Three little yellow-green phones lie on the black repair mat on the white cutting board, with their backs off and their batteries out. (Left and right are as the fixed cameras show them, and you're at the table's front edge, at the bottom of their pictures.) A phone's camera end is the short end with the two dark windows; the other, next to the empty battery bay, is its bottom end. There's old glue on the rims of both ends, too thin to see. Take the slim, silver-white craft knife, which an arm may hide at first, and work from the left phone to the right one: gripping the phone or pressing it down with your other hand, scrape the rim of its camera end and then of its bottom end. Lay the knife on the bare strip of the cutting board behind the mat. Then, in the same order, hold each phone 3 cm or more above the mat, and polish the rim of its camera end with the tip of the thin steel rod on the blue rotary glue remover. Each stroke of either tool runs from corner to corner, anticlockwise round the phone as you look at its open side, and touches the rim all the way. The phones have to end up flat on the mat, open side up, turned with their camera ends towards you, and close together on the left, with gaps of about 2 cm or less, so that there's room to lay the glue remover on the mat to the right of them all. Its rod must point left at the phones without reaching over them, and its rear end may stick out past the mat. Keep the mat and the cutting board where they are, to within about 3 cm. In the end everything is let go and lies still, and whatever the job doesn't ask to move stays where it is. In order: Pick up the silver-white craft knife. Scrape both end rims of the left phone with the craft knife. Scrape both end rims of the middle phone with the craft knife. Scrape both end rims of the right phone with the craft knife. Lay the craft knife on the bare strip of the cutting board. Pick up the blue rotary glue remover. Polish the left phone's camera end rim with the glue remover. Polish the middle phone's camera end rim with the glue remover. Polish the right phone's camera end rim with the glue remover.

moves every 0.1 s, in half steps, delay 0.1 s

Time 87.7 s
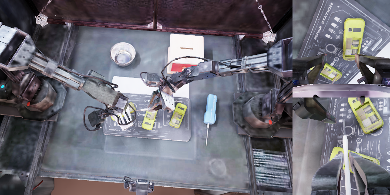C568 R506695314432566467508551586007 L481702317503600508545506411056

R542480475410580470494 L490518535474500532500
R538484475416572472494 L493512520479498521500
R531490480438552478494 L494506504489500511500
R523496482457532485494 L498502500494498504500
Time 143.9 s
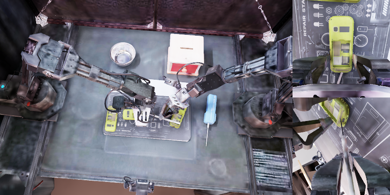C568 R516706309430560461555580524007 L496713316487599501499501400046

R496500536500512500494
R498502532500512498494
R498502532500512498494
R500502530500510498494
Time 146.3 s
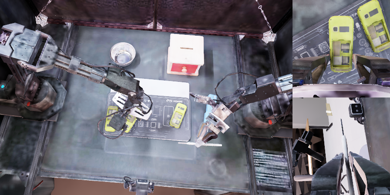C568 R544675275432537437511591541007 L487705313495599491590500457046

R516476469497488508494 L481512513494438504490
R507486484498492504494 L487514511496466504490
R501490492 L493520511498484504490
R500488494 L495526510500492502490
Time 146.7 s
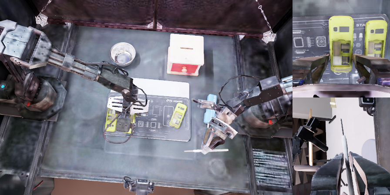C568 R548673270435535432505591542007 L485706313498599487600500490046

R498488494 L495534510500494502490
R498488494 L495542512500494504490
R498490496 L493540511500494506490
R496490496 L493534511500496506490
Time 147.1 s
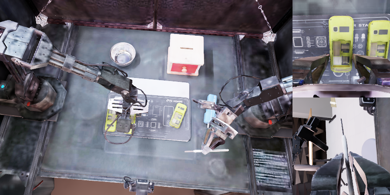C568 R548672270435534432504591541007 L485709313500599487600499492046

R496492496 L491528511500496506490
R498494498 L493522511500496504490
R498496500 L491520513500496506490
L493518511500496506490
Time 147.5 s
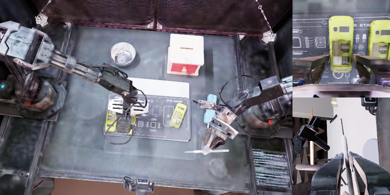C568 R548671270435533431504591541007 L485710313500599487600499492046

L493518511500496506490
L491518511500496506490
L495514510
L494510506
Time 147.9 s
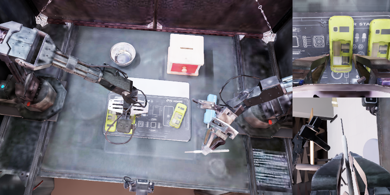C568 R548671270435533431504591541007 L485711314499599487600500493046

L498506502
hold
hold
hold
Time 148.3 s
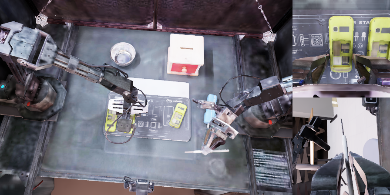C568 R548671270435533431504591541007 L484712314498599487600501494046

hold
L502498500500500500514
L506498500500500500511
L506488500500500500509
L508472499
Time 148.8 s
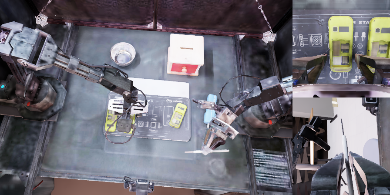C568 R548671269435533431503591541007 L484713314497599487600503494056

L510454501
L512438499
L520440501499500492500
L524452500499502492500
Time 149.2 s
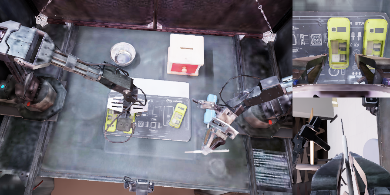C568 R548671269435533431503591541007 L483708314495599487600504494056

L553468507499506492500
L577476511499512490500
L611486519499520488500
L634492521501524484500
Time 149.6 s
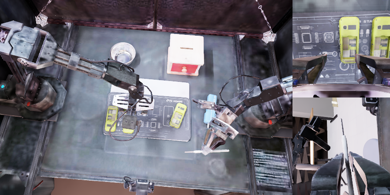C568 R548671269435533431503591541007 L492704315498599487599501489056

L644494524501526482500
L650490524503528480500
L642488525503526480500
L632486523503526478500
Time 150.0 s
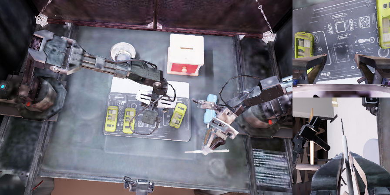C568 R548671269435533431503591541007 L518705320505599487595491471056

L599484515503520482500
L571484511503512486500
L542480505501506490500
L524478500501504492500
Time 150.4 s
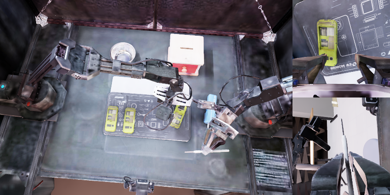C568 R548671269435533431503591541007 L530706322510599487592486463056

L514478501502502494500
L512480501500502494500
L510478501500502494500
L510480497500502494500
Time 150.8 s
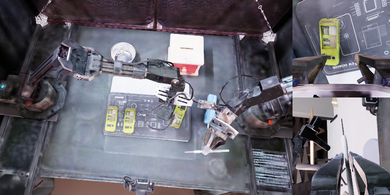C568 R548671269435533431503591541007 L531706322511599487591485462056

L508482499
L506484500
L506486500
L504488500
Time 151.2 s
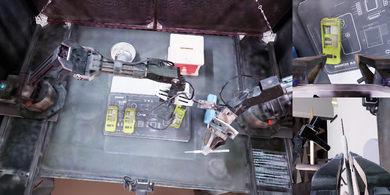C568 R548671269435533431503591541007 L532705322512598487591484462056

L502490502
L500494500
L500492500
L502494500
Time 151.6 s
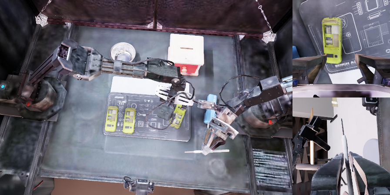C568 R548671269435533431503591541007 L532704322512598487591484462056

L500498498
hold
hold
L504502502504500502508
L510506497506500504508
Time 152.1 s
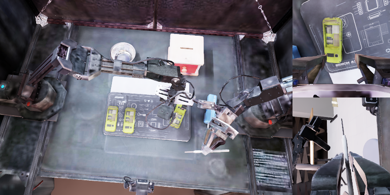C568 R548671270435533431503591541007 L533703322513598487591483462057

L520518497515500509505
L526542494519498515500
L523544486519498513500
L519542481517498509500
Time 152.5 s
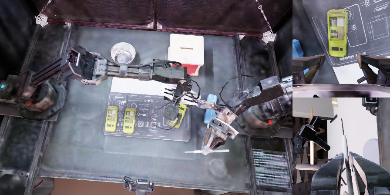C568 R548671270435533431503591541007 L537703324510599495592489462063

L511534485512498505500
L503528490506500504500
L499530490
L497532492
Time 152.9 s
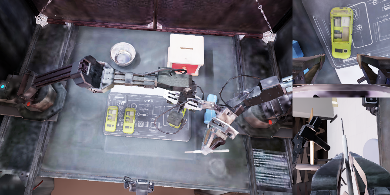C568 R548671270435533431503591541007 L540705323509600501592492462063

L497538492
L495540492
L491546493502500506500
L492544495502500506500
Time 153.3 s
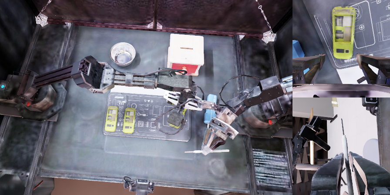C568 R548671270435533431503591541007 L541706323510599501592491462063

L489544493502500506500
L487542493503500508500
L489534493502500506500
L489530491500500506500
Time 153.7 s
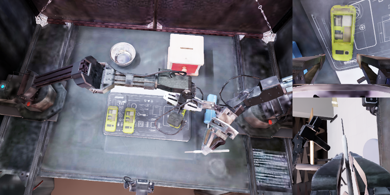C568 R548671270435533431503591541007 L541709323510599502592491462063

L491530491500500506500
L491528491500500506500
L491526489
L493520490
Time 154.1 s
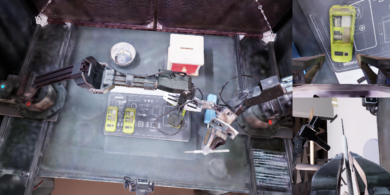C568 R548671270435533431503591541007 L540710323509600502592492462063

L494514494
L496510498
L498506500
hold
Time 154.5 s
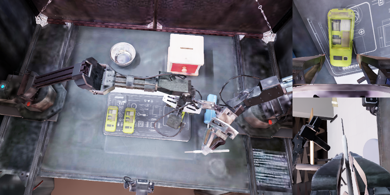C568 R547671270435533431503591541007 L539712322507600502592494462063

hold
hold
hold
L500500506500500500460
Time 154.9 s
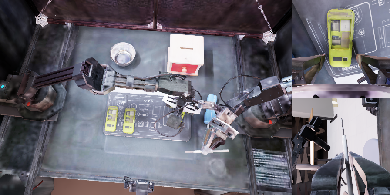C568 R547671270435533431503591541007 L539713322507600502592494462063

L503502510500500500460
L503500508500500500460
L503500508500500500460
L502502506500500500460
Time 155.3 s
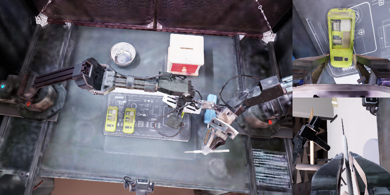C568 R547671270435533431503591541007 L539713322507600502592494462047

L502500506500500500460
L500502504
L502502506
L502498504
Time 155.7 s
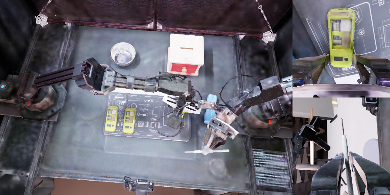C568 R547671270435533431503591541007 L539713322507600502592494462047

L500494504
L496484506
L494472502500502500490
L484466499502518500490
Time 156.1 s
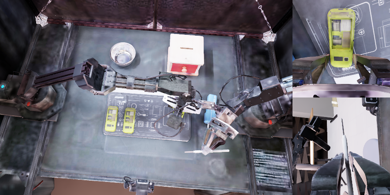C568 R547671270435533431503591541007 L539713322507600502592494462047

L474462494502532502490
R498502502 L463464486502552502490
R498504502500502500494 L457464481502566502490
R493518516502508494494 L450468473502574500490
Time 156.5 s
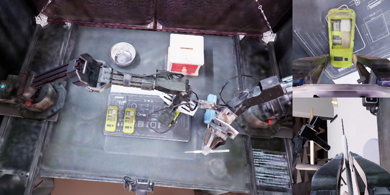C568 R547671269435533431503591541007 L534711322503600502580499441047

R488532531503514490494 L448470465502576500490
R481552551505520482494 L445474464502578498490
R476566566504526476494 L444480466502578498490
R475572572506528474494 L446482470500574498490
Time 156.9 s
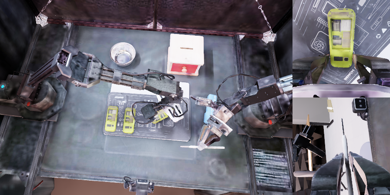C568 R544676275432538437513590541007 L525710319503600502543500410047

R475574572506528472494 L448486471500570498490
R475576572504526472494 L458490479500552498490
R475572572504526472494 L471490480502536496490
R469566572502526474494 L481496485500520498490
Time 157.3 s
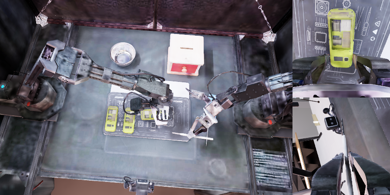C568 R540690288431552450535585540007 L517710316504600501506500400047

R469564570502524476494 L491496489500510498490
R472554560503520480494 L493506492
R477544552503516484494 L495512492
R486524533501510492494 L493510492
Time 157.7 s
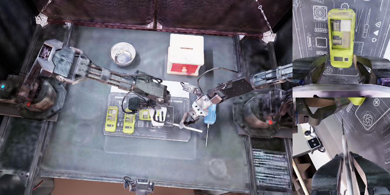C568 R535701299433563460552578535007 L516711315505600500500500400047

R491510519502506496494 L491510493
R495502508 L492508495
R496500504 L491506493
R496498502 L491504493
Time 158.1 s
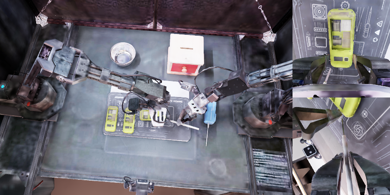C568 R534704302434565463556576534007 L517712315506600500500500400047

R496496502 L491506493
L492504495
R498496500 L492504495
L492504495
R498496500 L494502494
R498496502 L496502494
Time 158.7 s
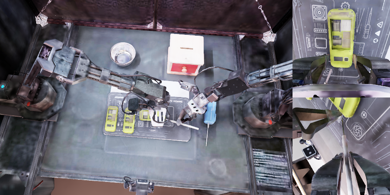C568 R534704302434565463556576534007 L516712315505600500500500400047

L498502496
L498502494
L498502498
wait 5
R500502502
R500504502
R498504504498500498494
R500506504
R502508502
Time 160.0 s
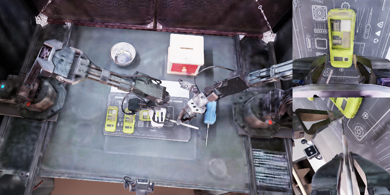C568 R533703303434565463556576533007 L516712315505600500500500400047

R502510500
R502514500500500496494
R502514500 L498502498
R500512500
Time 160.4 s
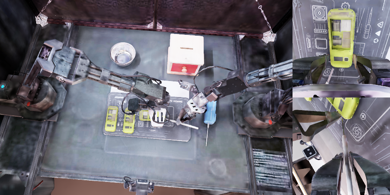C568 R534704303434566463557575533007 L516712315505600500500500400047

R500510500500500496494
R500508500
R500506500
R500506500
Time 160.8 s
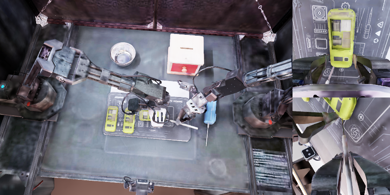C568 R533705303435566463558575533007 L516712315505600500500500400047

R500504500
R502504500
R502504500
R502504500
hold
hold
R502504500
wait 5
R502502500
R502502496
R501502492502496500494
R499500488
R499500490
